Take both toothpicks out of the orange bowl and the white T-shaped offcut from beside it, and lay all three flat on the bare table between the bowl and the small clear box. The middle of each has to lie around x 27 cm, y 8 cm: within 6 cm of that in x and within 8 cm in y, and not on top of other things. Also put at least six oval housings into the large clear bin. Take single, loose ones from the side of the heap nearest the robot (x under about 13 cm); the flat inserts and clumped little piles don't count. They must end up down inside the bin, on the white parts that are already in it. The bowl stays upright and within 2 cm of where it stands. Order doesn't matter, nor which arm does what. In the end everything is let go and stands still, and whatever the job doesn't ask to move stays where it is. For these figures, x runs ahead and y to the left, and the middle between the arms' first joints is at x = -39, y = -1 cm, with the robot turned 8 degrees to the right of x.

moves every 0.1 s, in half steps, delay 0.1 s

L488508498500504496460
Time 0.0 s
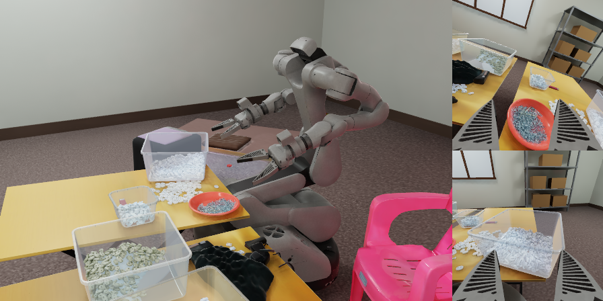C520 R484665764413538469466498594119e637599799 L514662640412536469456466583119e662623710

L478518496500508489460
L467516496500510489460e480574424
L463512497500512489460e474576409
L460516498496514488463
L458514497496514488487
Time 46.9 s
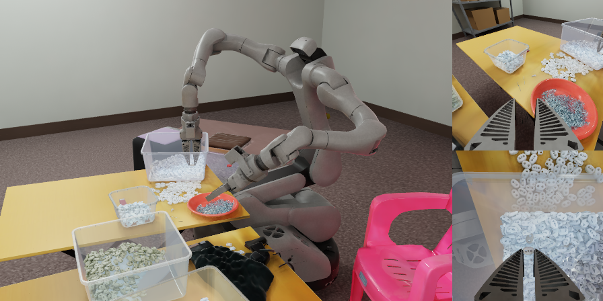C520 R458691734498600500400498491019e481567797 L484675614432566533543499590039e622608612

R500496500500500500505
R500472500
R500448500
R500404500
R500370496
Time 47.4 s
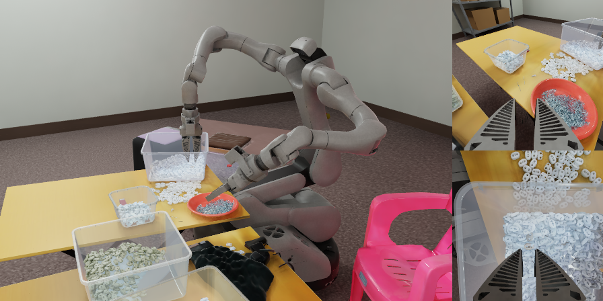C520 R459685734499600501400499491024e482563797 L484675614432566533543499590039e622608612

R502368471500484500500
R508380452502468501500
R523412410502458501500
R532438380504454501500
R540486370504454500500
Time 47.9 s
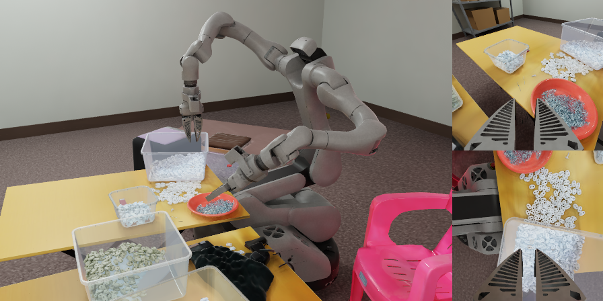C520 R462658721500600502405500469024e486549789 L484675614432566533543499590039e622608612

R543524369504454500500e491536383
R540578400507452498500e484570402
R537620431508454496500
R528634466506466496500
R518636492503480497500
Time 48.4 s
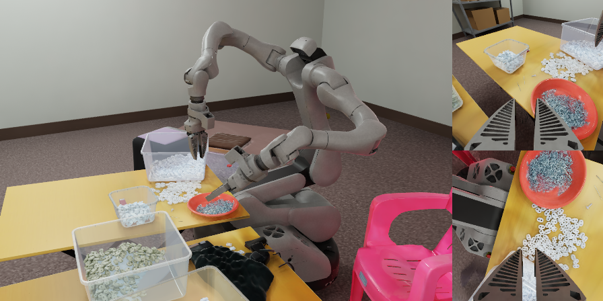C520 R469672696497600505425501434024e484558765 L484675614432566533543499590039e622608612

R508614501501492498500
R508596501
R506568502e494558493
R505546504e496546499
R503522503
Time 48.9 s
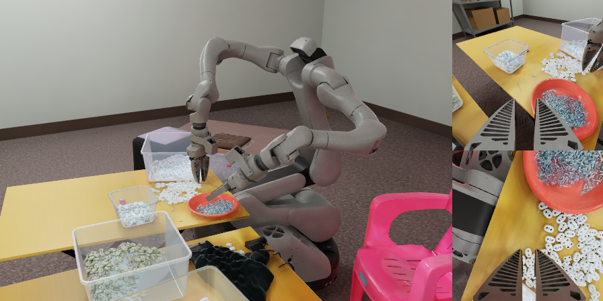C520 R470696695498600506429502429024e481574761 L484675614432566533543499590039e622608612

R499506502
hold
hold
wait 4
R500508500
R500514500
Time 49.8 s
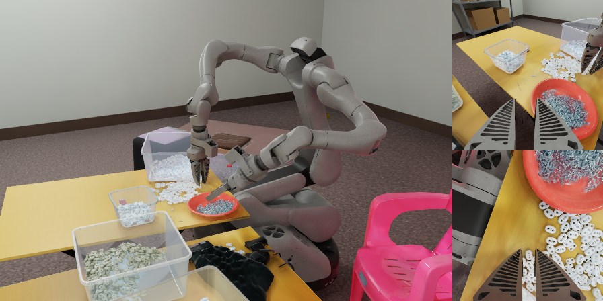C520 R470698695498600506429503430024e481577761 L484675614432566533543499590039e622608612

R501516498
R501510498
R500510500
R498512499
R498512499
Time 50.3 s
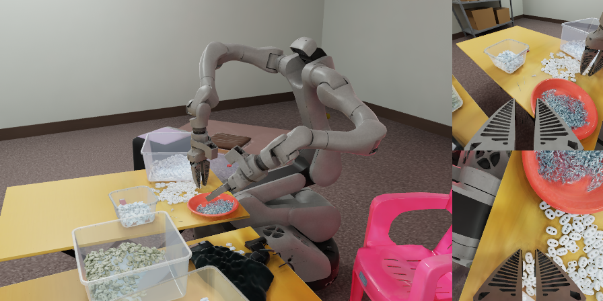C520 R470700695498600506429503430024e481578761 L484675614432566533543499590039e622608612

R497508503
R495506507
R496506505
R499506502
R500504500
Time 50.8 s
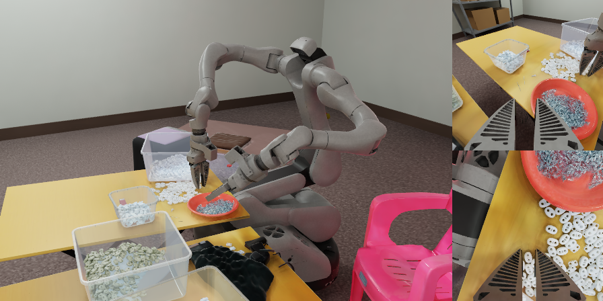C520 R470702695498600506429503430024e481579761 L484675614432566533543499590039e622608612

hold
hold
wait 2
R500504500500498500495
R500504500500498500495
R500502500500500500490
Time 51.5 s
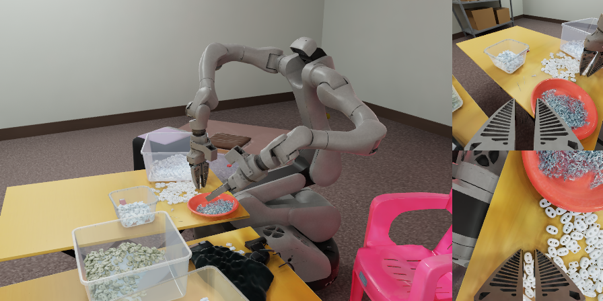C520 R470702695498600506429503429020e481579761 L484675614432566533543499590039e622608612

R500502500500500500491
R499500502502500501493
R499500502502500501495
R501500503500500500495
R501500503500502500495
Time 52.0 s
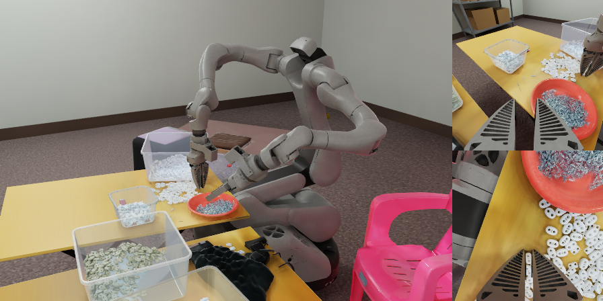C520 R470702695498600506430503429011e481580760 L484675614432566533543499590039e622608612

R501500503501502498505
hold
R503500503
R505502504
R504502501
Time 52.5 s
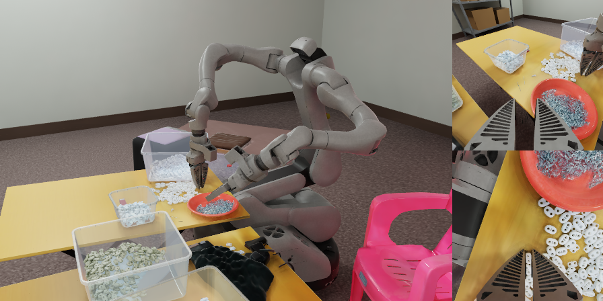C520 R469702695498600506429503430011e481579761 L484675614432566533543499590039e622608612

R504500501
R504476501
R504450501
R500404500500500500505
R496370499
R489352500497492503505
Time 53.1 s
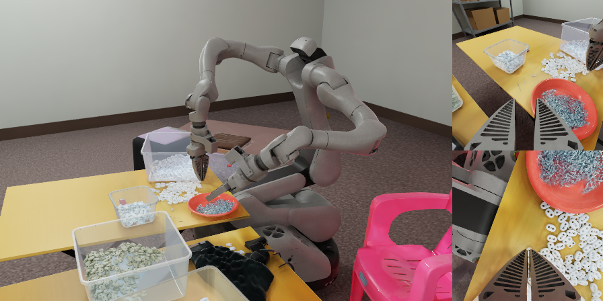C520 R470690696499600507430504429002e481573762 L484675614432566533543499590039e622608612

R500500500500500500505
R500500500500500500500
R509486510
R498474499
R501492496
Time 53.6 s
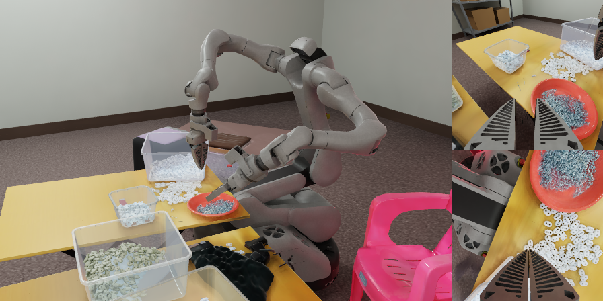C520 R470681697499600507431504428000e482566764 L484675614432566533543499590039e622608612

R503494497
R503494497
R504514491500512500522
R504538484499524502522
R502566490499538504514
R504580500500546504500
R504568506501528503500
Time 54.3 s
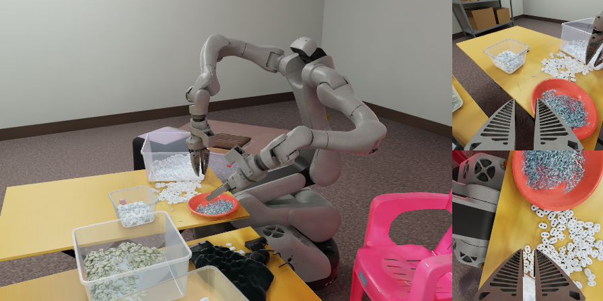C520 R470689694498600505418501443021e482571761 L484675614432566533543499590039e622608612

R506550507502508501500
R504524501
R501510503
R499504502
hold
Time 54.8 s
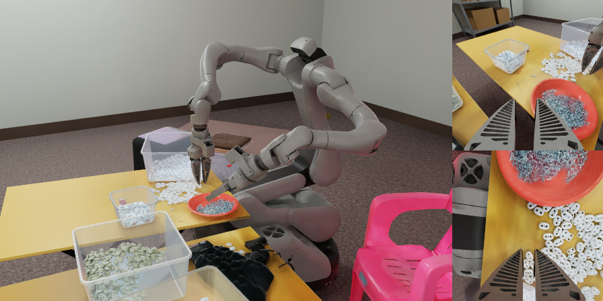C520 R471697694498600506414501450021e482579759 L484675614432566533543499590039e622608612

hold
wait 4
R499508502
R499516504
R499520504
R497522503
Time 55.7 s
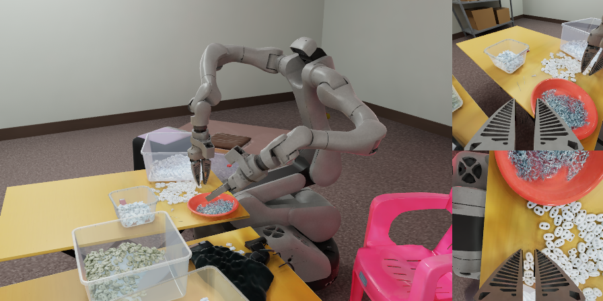C520 R471699695498600506413501450021e482580759 L484675614432566533543499590039e622608612

R497518501
R498516499
R497510503
R495504507
R493502508
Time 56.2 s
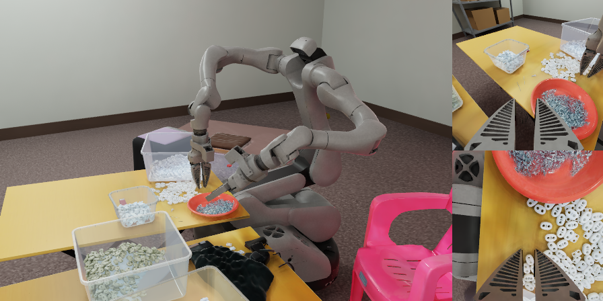C520 R471702695498600506413501450021e482583759 L484675614432566533543499590039e622608612

R490502509
R490500509
R491500507
R492500504
R493500502
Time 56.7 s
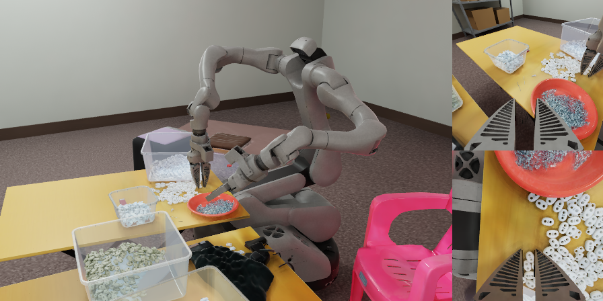C520 R470703697498600507413502450021e481583760 L484675614432566533543499590039e622608612

R494500500
R494498500
R496498500
R496498500
R496500500
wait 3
R498500499501502498495
R500502500501502498495
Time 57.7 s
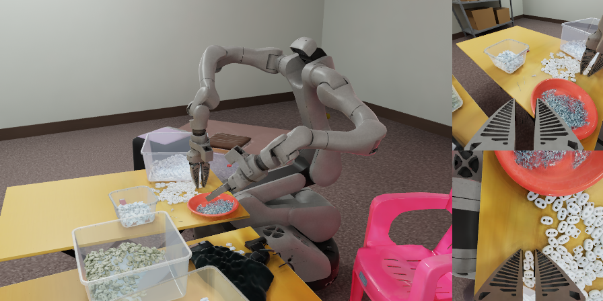C520 R469703697498600506413501450020e481582761 L484675614432566533543499590039e622608612

R504502501501500498491
R506502502501500498492
R504502501500500500493
R502502501500500500495
R502502501501500498495
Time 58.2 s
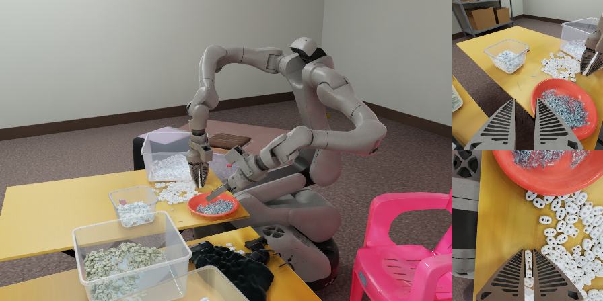C520 R469702697498600506413501450014e481582761 L484675614432566533543499590039e622608612

R502502501501500498505
hold
hold
hold
R502476501
R502450501
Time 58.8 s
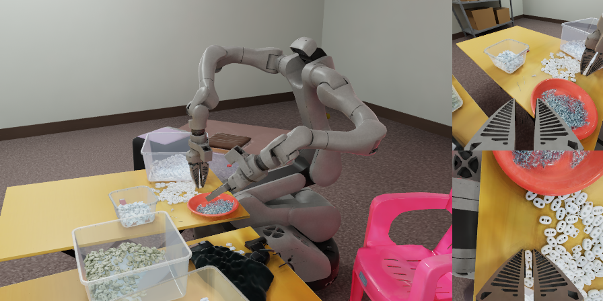C520 R469702697498600507413502450014e481581761 L484675614432566533543499590039e622608612

R496402499
R495368496
R489352500497488503500
R485348505495476502500e508406548
R467360530493470502500e506416579
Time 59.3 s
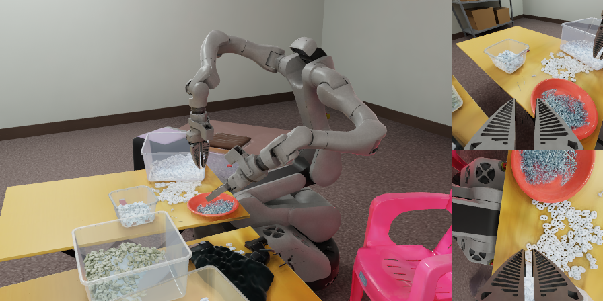C520 R470676699499600507417503445014e482565766 L484675614432566533543499590039e622608612

R456378560494470500500
R443426588494472500500
R435466599494472500500
R444524597494472498500
R451566584493470497500
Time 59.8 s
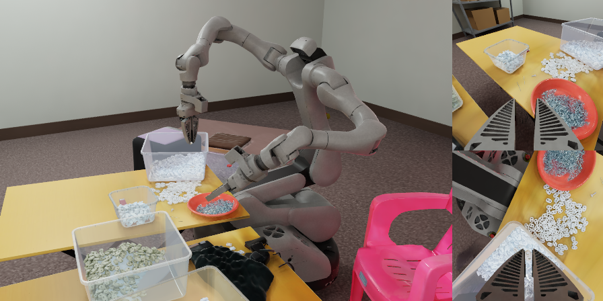C520 R457659718497600502435500424014e483554790 L484675614432566533543499590039e622608612

R472600551495478496500
R491618524497488497500e489550513
R498608510e488544493
R503590503
R502566501
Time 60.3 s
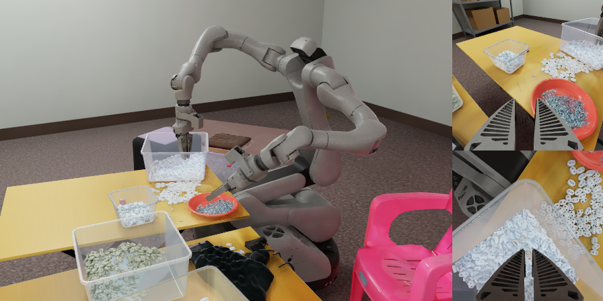C520 R451683728499600499446498416014e482565799 L484675614432566533543499590039e622608612

R501546503
R497522503
R497508503
R495500502
R493500502
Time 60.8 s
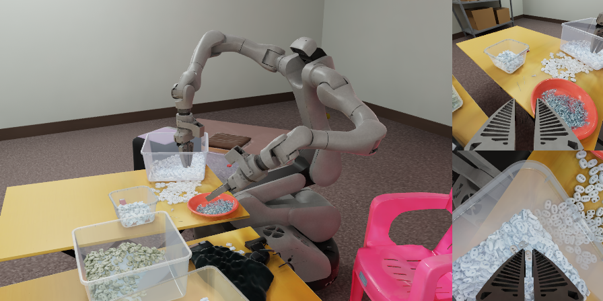C520 R452691728499600499446499416014e481569798 L484675614432566533543499590039e622608612

R493500502
R495500502
hold
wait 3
R498498499500500500514
R498496499500500500512
